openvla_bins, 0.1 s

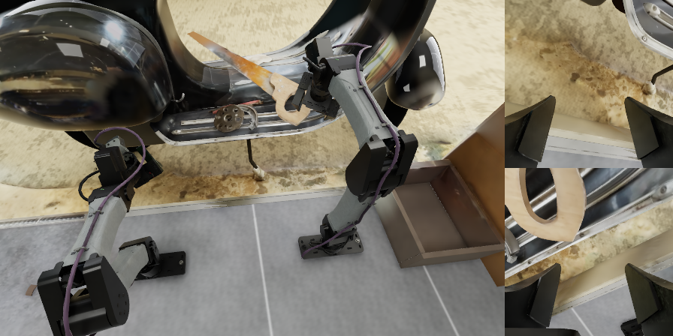R 196 -184 797, 16 1 99, 92 37 -15, 83. L -351 10 821, -11 -37 92, 87 -48 -9, 87. Camera 1023, 0 -55 -83

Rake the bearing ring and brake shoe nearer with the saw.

124 127 134 131 132 135 241 130 131 138 128 131 121 255
